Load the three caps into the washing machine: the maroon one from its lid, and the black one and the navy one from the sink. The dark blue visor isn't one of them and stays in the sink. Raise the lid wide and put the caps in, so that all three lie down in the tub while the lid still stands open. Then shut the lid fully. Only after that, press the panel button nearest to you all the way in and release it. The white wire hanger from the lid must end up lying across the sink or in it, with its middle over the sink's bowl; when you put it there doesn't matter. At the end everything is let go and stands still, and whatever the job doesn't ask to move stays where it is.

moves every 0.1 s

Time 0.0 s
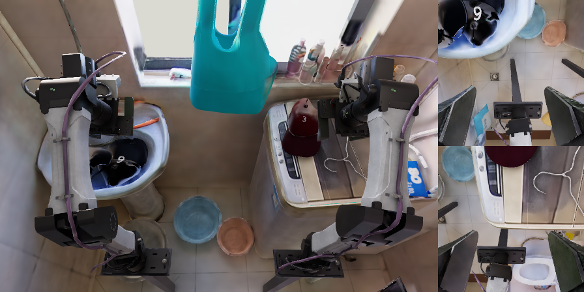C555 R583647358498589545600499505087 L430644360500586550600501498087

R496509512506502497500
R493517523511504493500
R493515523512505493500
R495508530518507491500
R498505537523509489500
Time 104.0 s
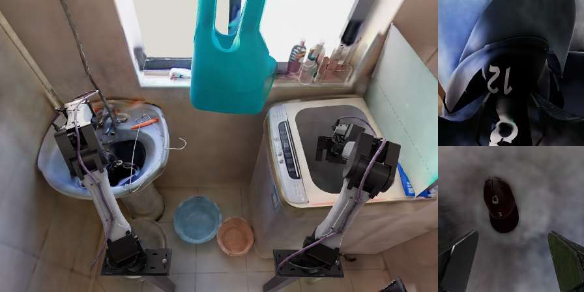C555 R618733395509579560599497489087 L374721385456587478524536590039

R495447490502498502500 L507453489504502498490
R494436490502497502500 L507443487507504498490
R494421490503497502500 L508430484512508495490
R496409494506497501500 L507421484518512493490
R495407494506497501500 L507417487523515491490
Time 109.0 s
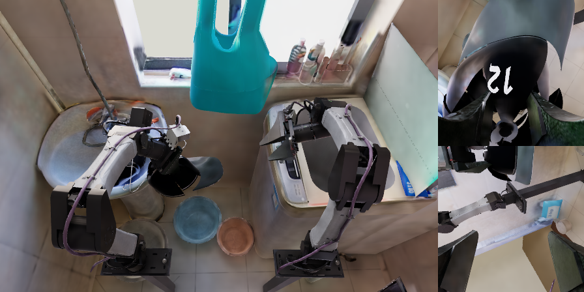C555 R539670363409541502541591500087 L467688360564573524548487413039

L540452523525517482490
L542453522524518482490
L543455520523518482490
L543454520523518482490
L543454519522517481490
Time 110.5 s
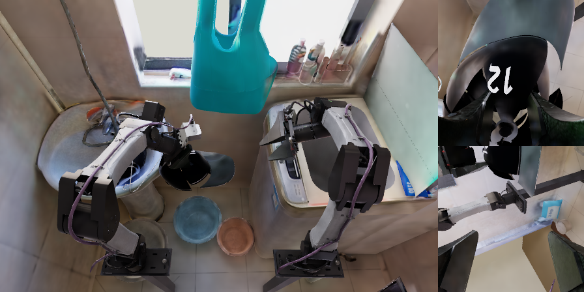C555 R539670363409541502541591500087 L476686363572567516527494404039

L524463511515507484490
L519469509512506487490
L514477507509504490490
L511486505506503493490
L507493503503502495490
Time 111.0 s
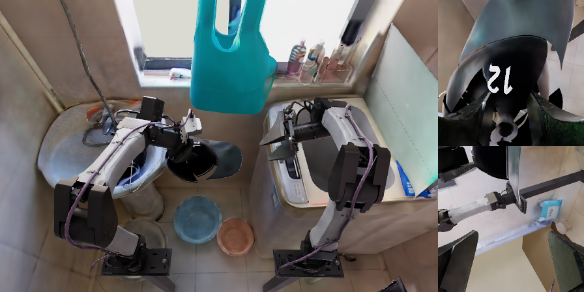C555 R539670363409541502541591500087 L481677366580556520521505402039

L504498501501501497490
hold
L499502499
L498503498
L498504498
L498504498
L498504498
L498504498
L498504498
L498504498
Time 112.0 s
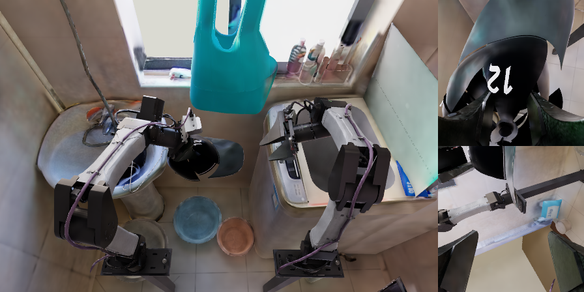C555 R539670363409542502542591500087 L482677367582554520520506402039

L499503498
L499502499
hold
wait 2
R486506502
R473513503501502500500
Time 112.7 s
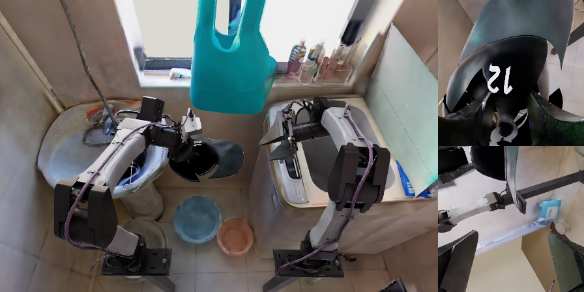C555 R537670363409542502542591501087 L482677366582554520521505402039

R474513502
R472517505500504501500
R471519511500505501500
R476519510499505500500
R475517510500504500500
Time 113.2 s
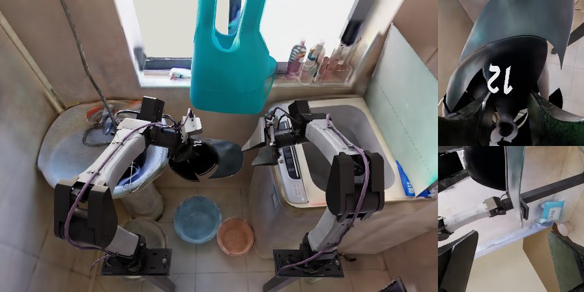C555 R525675361409542501542591499087 L482677366581555520521505402039

R479514513502504500500
R480515511502504500500
R485512509501503500500
R488511508501503500500
R490510507
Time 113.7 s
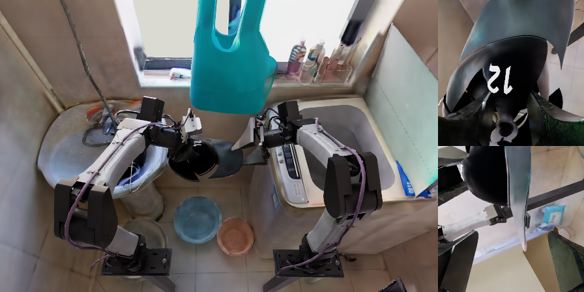C555 R518678363409542503542591499087 L482677366581555520521505402039

R490512505
R491513504
R492512505
R493513505
R492513504
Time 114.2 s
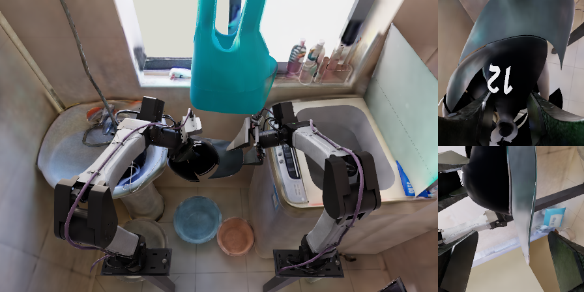C555 R514679363409542504542591500087 L482677366581555520521505402039

R494514503
R496514503
R499513504
R500512503500501500460
R500513503499501500460
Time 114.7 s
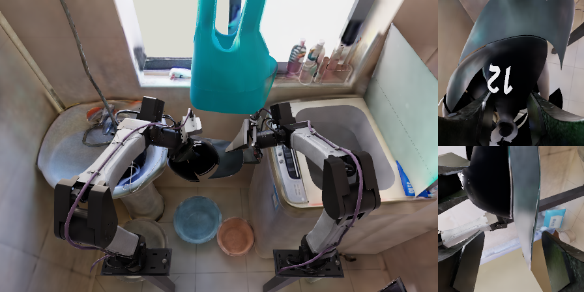C555 R512679363409541505542591500071 L482677366581555520521505402039

R500513502499501500460
R500513502499501500460
R501512502499501500460
R499505502500500501479
R500505502500499500490
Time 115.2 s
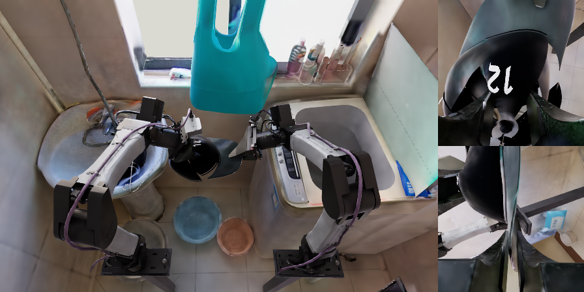C555 R512680364409541505541591499009 L482677366581555521521505402038

R501507501500500499492
R501507501499500499492
R502506500500500498492
R502505500
R502505500 L502499500
R502505500 L502499501
R502505500 L502499500
R501504499 L502499501
R501503499 L502498501
R501503499 L502498501
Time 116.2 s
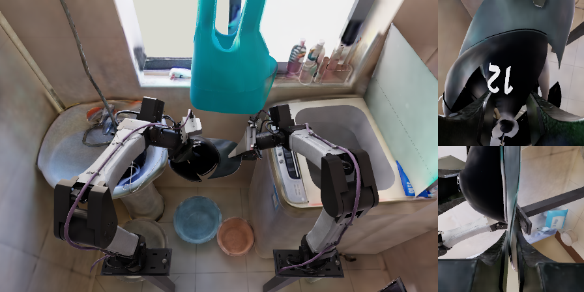C555 R512681364408540505540592499009 L482678366580556520521505402038

R502503500 L502498501
R501502500 L501498501
R501502500 L501497501
L501497501
L501497501
L501497501
L501497501501500500540
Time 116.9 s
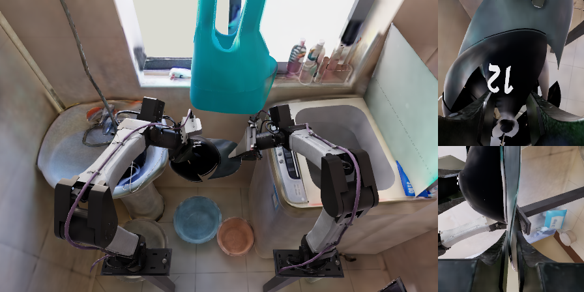C555 R512681364408540504540592500009 L482678366581556520521504402037

L501497501501500500540
L500497502501500500540
R497490498498500505493 L498500503501499502513
R495483497498499508493 L497502503501499502509
R494483497498499508493 L496504502500498503500
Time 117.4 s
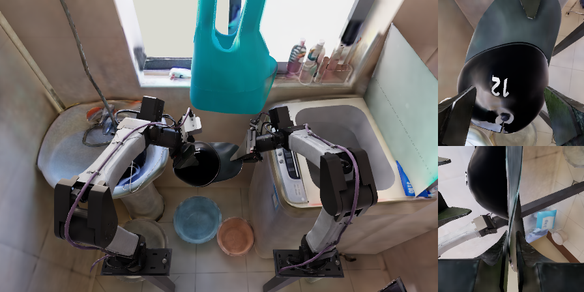C555 R514686364413548507548588499008 L483676366583553519519504402086

R494482498499498508493 L496504502500498503500
R495483498500498508493 L496504502500498503500
R496485499502498507493 L497503501
R497488499502498505493 L485495498500496502500
R498492499502499503493 L473486496500494501500
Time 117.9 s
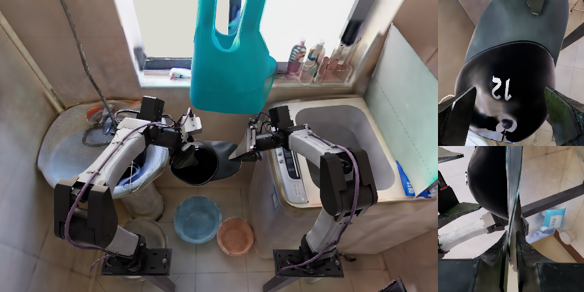C555 R512684364410543505543590497008 L482677366582554520521505402087

R499495499 L466480492499492500500
R510485498504501501493 L464481491499490501500
R520475496506503501493 L468487488498489501500
R528467494507504502493 L471493487496488501500
R524477494505503501493 L478499489495491501500
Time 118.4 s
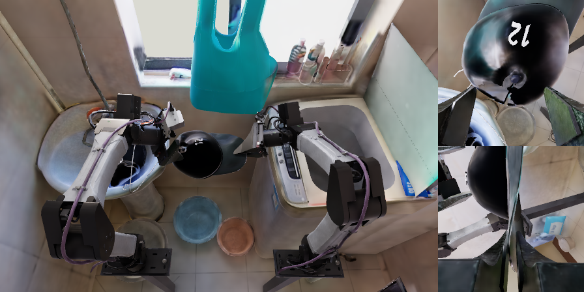C555 R517674364408538511538592504008 L469669366577554534536509407087

R525482492503503501493 L477505489493489501500
R527484490501502501493 L475509489491487501500
R533479490502504501493 L469510489491483501500
R525483491502502500493 L478510488492487500500
R526483492505503497493 L476511488491486500500
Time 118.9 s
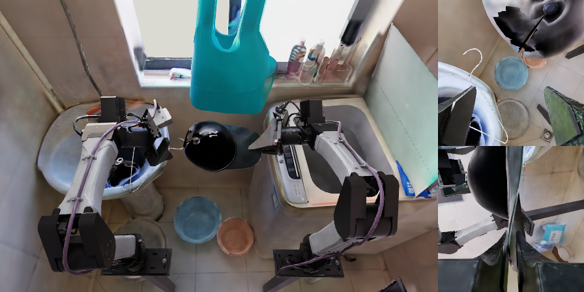C555 R527666362408534518536593508008 L460668366570556545549508413087

R530483492507504495493 L473512489491484500500
R534483494508506494493 L470512489491483500500
R539484494510507492493 L468512488491482500500
R540489493511507489493 L468512489491481500500
R537494494509507489493 L470513488491482500500
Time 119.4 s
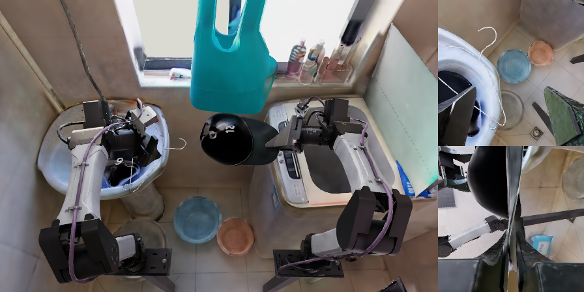C555 R541660361412536532542589516008 L448668365558558557567506426087

R540496493509508488493 L470513488491482500500
R542497494509508486493 L468513489491481500500
R541499495508508486493 L471513489491482500500
R542499494509508486493 L470514489491481500500
R543499493509508486493 L469514489491481499500
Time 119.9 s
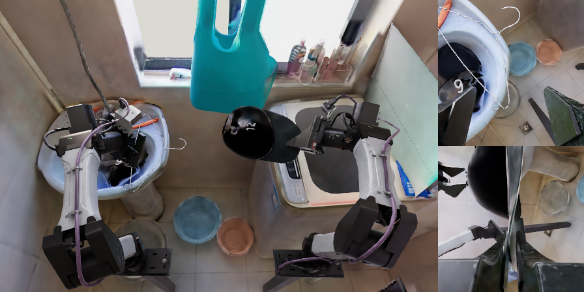C555 R556658361421539548554581523008 L436669365544562566581504442087

R541499493508508486493 L471513489492481499500
R542497493509508486493 L471514491492481499500
R542497492510508485493 L472515493493480500500
R539497492508508487493 L473515494494481500500
R540497494509508486493 L472517497494480500500
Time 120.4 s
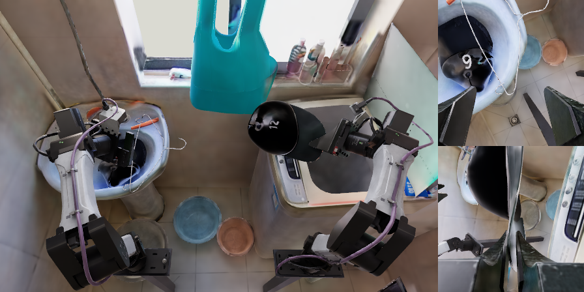C555 R573657360434540564567569527008 L425672363528566569592501462087

R542496495509508486493 L471517500495479501500
R538497496508507488493 L473516502496481501500
R538496497508507487493 L470524506492483501500
R538497498508507487493 L466531509488485502500
R535496500507507488493 L467533510486487501500
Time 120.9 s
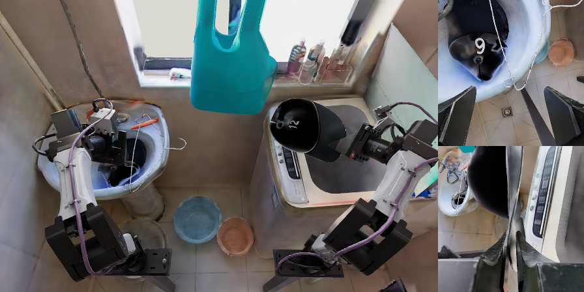C555 R588657359448540576579557524008 L416679365515573566598499479087

R535496502504507485493 L469531513486489503500
R533496504501508484493 L470527517488490504500
R536497505499509482493 L471530519487491504500
R540500505497511481493 L474536519485491504495
R542502505496512481493 L477538519485491504495
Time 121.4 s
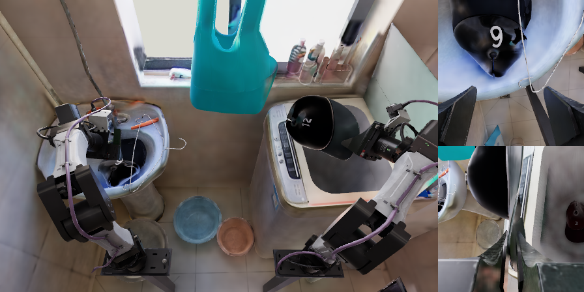C555 R597656361460543581587545519008 L406692372507585552599498490084

R544503506495513481493 L478539519485491504500
R536504505496511484493 L486528513489493503500
R538504505495511484493 L488530511491494503500
R541504506495513483493 L490534509491495503500
R545504507495514482493 L489541512491495503500
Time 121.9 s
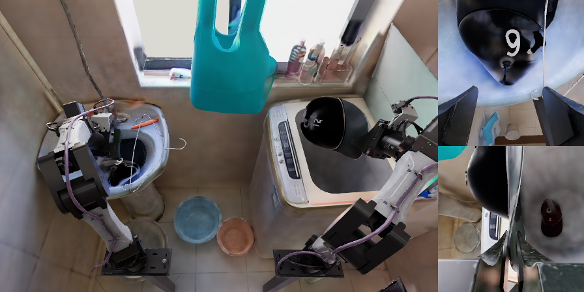C555 R604657362474550583594532510008 L401702377502591542600499496082

R551505510494517479493 L493533508493496502500
R555506512494519477493 L495520503495497502500
R556511514493520476493 L497506502498498502500
R554516516492520476493 L498504501
R548530518489517483493 L500505500
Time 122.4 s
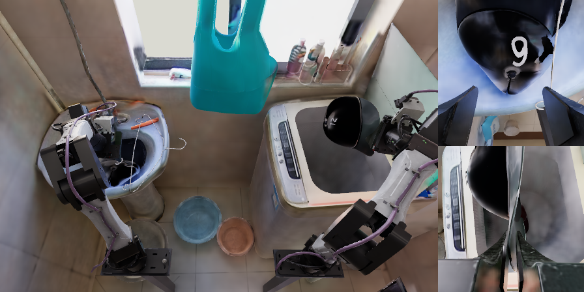C555 R617659367501556583599508493008 L399709379500593537600500498082

R544542518485514490493 L501505499
R538540514486512495493 L501505499
R531541513486510496493 L501505499
R525538515487509495493 L500504499
R522536517488508495493
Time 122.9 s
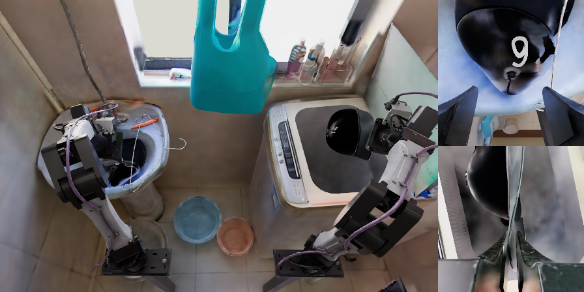C555 R623674373507568573599506486008 L399711379500593536600501499082

R521542517487508496493
R522544516487509496493
R522541515488509495493
R521543514488508495493
R521545514488508495493
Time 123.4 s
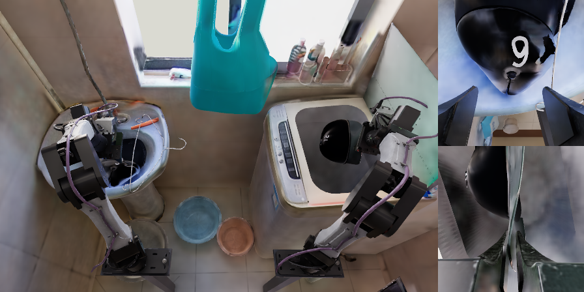C555 R623689378507577563598506482008 L399711379500593535600501499082

R520544512488508495493
R519547511491507495493
R518547511494506494493
R517549510496505493493
R515541506496505494493
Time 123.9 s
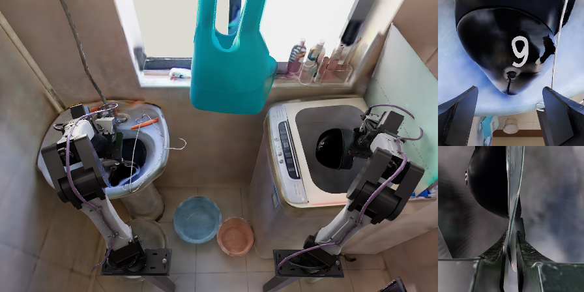C555 R624704382507581558598506479008 L399711379500593535600501499082

R513543506496504494493
R514544506497504493493
R513552507497504493493
R512545503496504494493
R512545504496504494493
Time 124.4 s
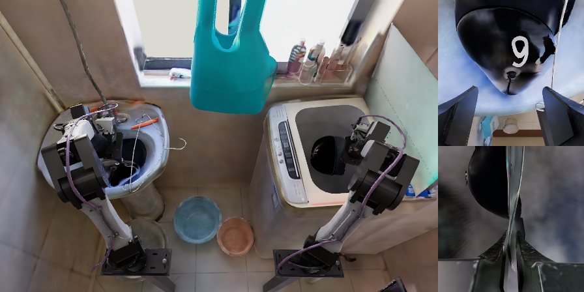C555 R624718384507582557598506479008 L399711379500593535600501499082

R513544505497504493493
R513552506498504493493
R511545502496504494493
R510546501496505494493
R512545503497505494493
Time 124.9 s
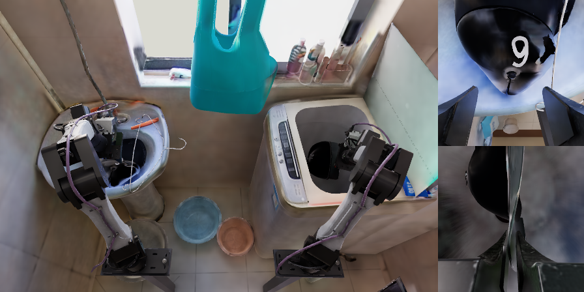C555 R624731386507582557598506479008 L399711379500593535600501499082

R511552505498504493493
R510546500496504494493
R509547499496504494493
R510546501497504494493
R511553503497504493493
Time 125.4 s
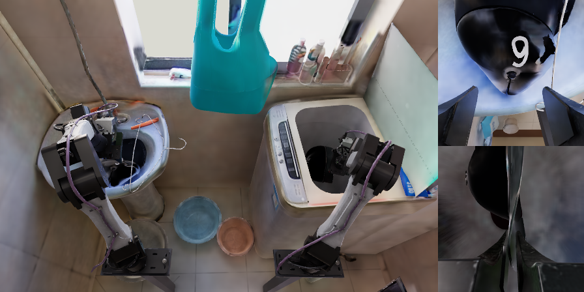C555 R623747388508581558598506479008 L399711379500593535600501499082

R509545500496504494493
R512543502497505494493
R516541507499505492493
R519546510500506492493
R519552508499508492493
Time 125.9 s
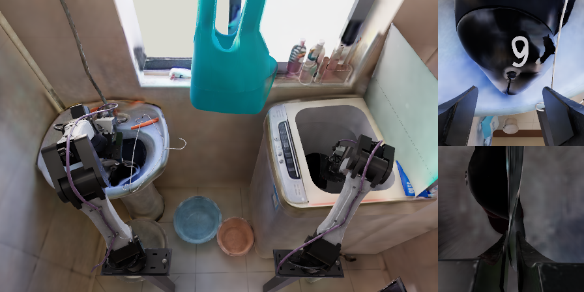C555 R623762389508582557597506478008 L399711379500593535600501499082

R520553507500510492493
R520545507500510492493
R522544507501511492493
R524545508501512491493
R523543508501512491493
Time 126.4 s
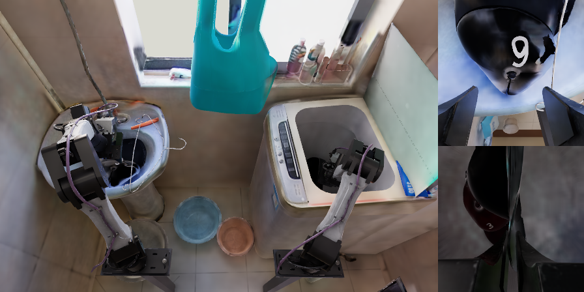C555 R626779392512581558596506471008 L399711379500593535600501499082

R522547505500512492493
R521545504501512492493
R520542505501511492493
R517530502500509492493
R515526501500507492493
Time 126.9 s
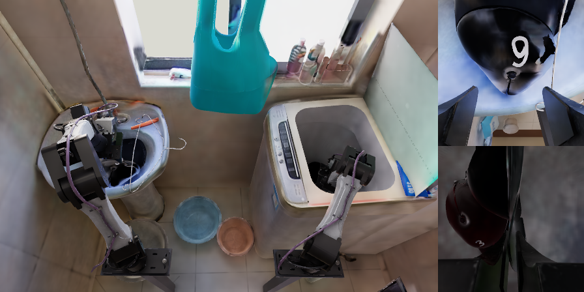C555 R629792394518580558593505464008 L399711379500593535600501499082

R513525499499506493493
R512528499499505493493
R510523497499505494493
R509521496499504494493
R508521495498504494493
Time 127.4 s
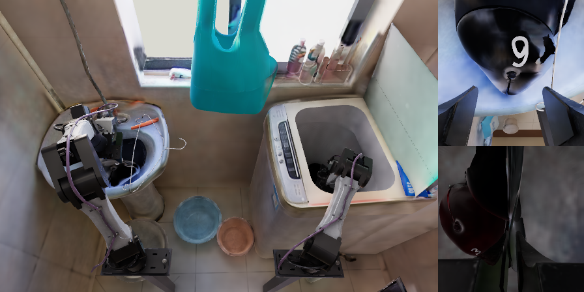C555 R630796395520579558593505462008 L399711379500593535600501499082

R508523495498504494493
R507524494498504494493
R507524493498504494493
R506524493498504495493
R506522492497504495493
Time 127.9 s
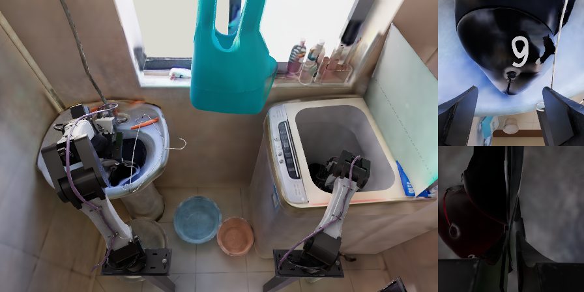C555 R631799396520578559593504462008 L399711379500593535600501499082

R505519491497504495493
R505517491497504495493
R505517491497504495493
R505517491497504495493
R505517491497504495493
R504514491497504496493
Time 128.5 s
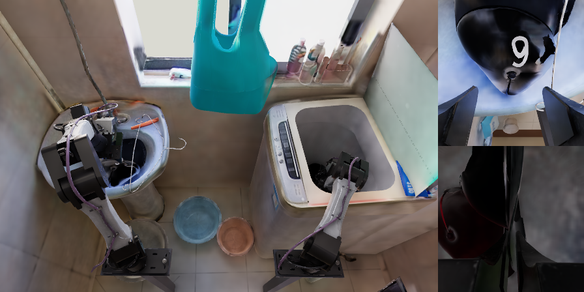C555 R631802397522577560592504462008 L399711379500593535600501499082

R503511490496503496493
R504508490495503497493
R504506490495503498493
R504505490496502499493
R502505490496502500493
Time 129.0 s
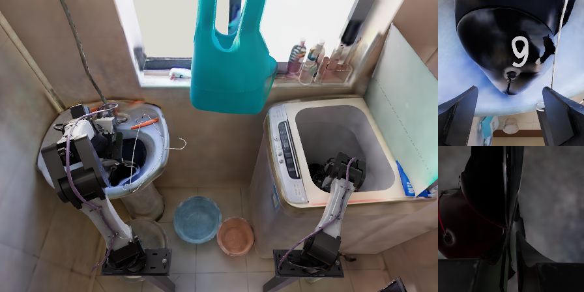C555 R630803397524576560592501461008 L399711379500593535600501499082

R502505491496502500493
R502505491496501500493
R502505491496501500493
R502505491497501500493
R502504492497501500493
R502504492497501500493
R501504492497501500493
R501504493497502501493
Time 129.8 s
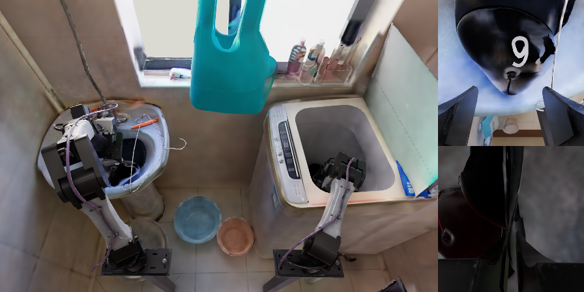C555 R631803397524577559592500462008 L399711379500593535600501499082

R501503494
R501503494
R501503495
R501503495
R501502495
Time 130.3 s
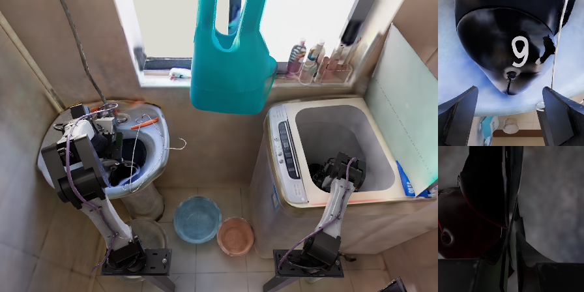C555 R631803397525577559592500462008 L399711379500593535600501499082

R501502495
R501502496
R501502496
R500502496
R501502496
R500501497
R500501497
R500501497
R500501497
R500501498
R500501498
R500501498
R500501498
R500501498
R500501498
hold
R500501498500500500540 L499513500500497500500
R500501498500500500540 L499526499500494500500
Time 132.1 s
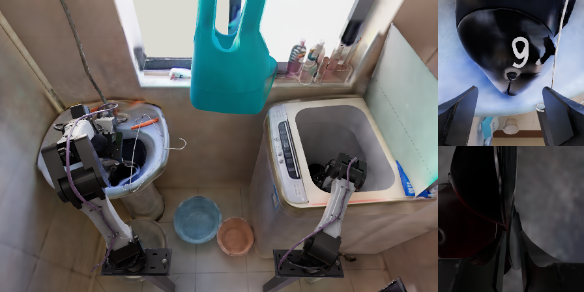C555 R633805391528581552590497456031 L399711380499593536600501500082

R496498505503497500540 L499535498500494499500
R488488528509491500540 L501540494499495499500
R490482538512490500536 L501537495499497499500
R491482538512490500519 L500533498
R499482533512493500500 L499523499
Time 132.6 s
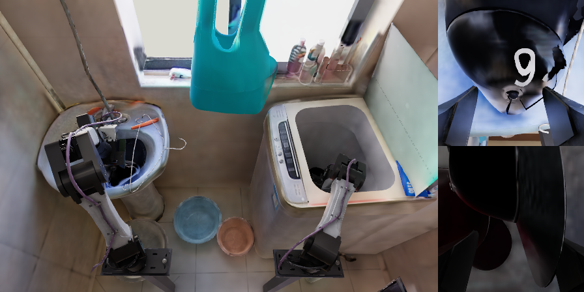C555 R631808388528583548589495456086 L399723379499593536600500503082

R503483529511494500500 L500522498
R502485525509495500500 L500522497
R501488518506496500500 L500524497
R500491511504497500500 L500521496
R501493507 L501519495
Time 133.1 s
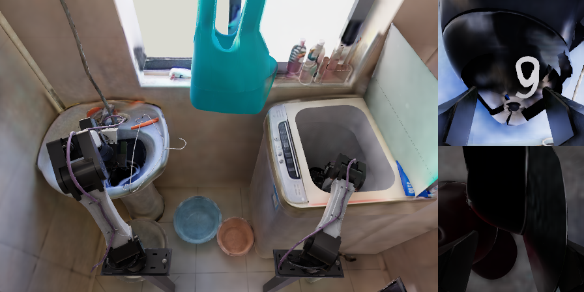C555 R631806393525579556591500459087 L398727380498593536600501503082

R502494505 L501518495
R502494504 L502519494
R503495503 L502521493
R502496501 L502523492
R501499499 L503522491498499498500
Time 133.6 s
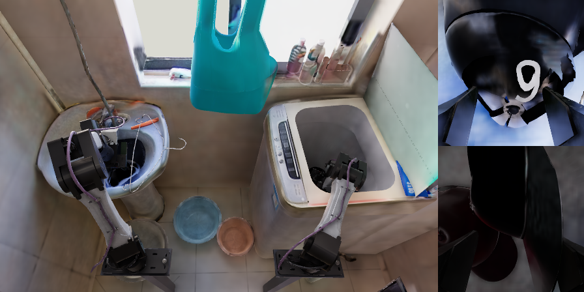C555 R631804395525578557592500460087 L397729381496592538600503503082

R500502497 L504520490497499498500
R499502497 L505518488497499498500
R499502497 L506517488497499497500
R499502497 L506515487496499497500
R500502497 L506515487496499497500
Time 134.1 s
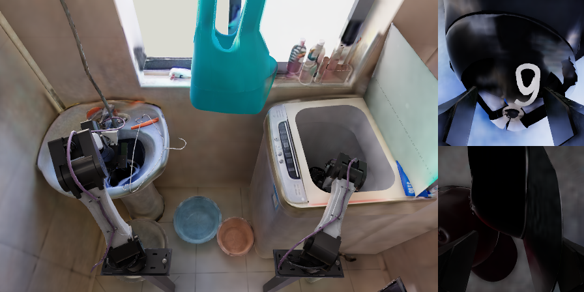C555 R631804395525578558592500460087 L397731382496592539600503504082

R500502497 L506514487496499497500
R499502497 L506512487496499497460
R499502497 L505510488495499497460
R499502498 L505508487494500498460
R499502498 L502506486494500500460
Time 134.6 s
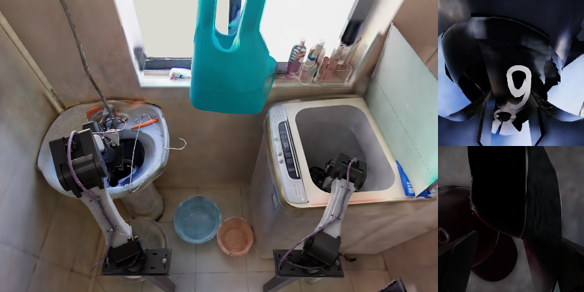C555 R631804395525578558592500460087 L399732383498591542600501504036

R499502498 L501506487494500500463
R499502498 L500505486494499500467
R499502498 L501505486494499500467
R499502498 L501505487494499500467
R499502498 L501505487494499500490
R499502498 L501505487494499500490
R499502498 L501505487494499500490
R499502498 L501505487494499500490
R499502498 L501505487494499500490
R499502498 L501505487494499500490
R499502498 L501505487494499500490
R499501498 L501505487494499500490
R499501498 L501505487494499500490
R499501498 L501505487494499500490
R499502498 L501505487494499500490
L501505487494499500490
L501505487494499500490
L501505487494499500490
L501505487494499500490
R499486500 L498499489494499500490
R498471502 L495492491494499500490
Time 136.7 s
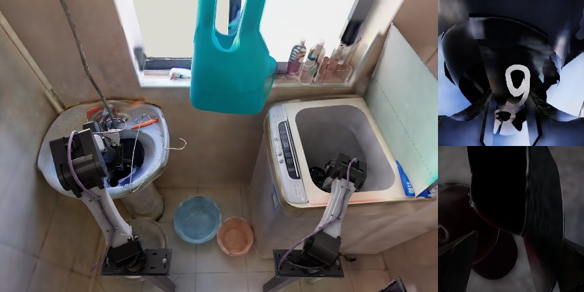C555 R630804393524579556592500460087 L399732383498591541600501503034

R500460505 L494488492494499500490
R503447514502498498500 L490483491493498500490
R502443515502497498500 L486479489492497500490
R496448509500495499500 L482477489492495500490
R489453504498493500500 L478476486491494500490
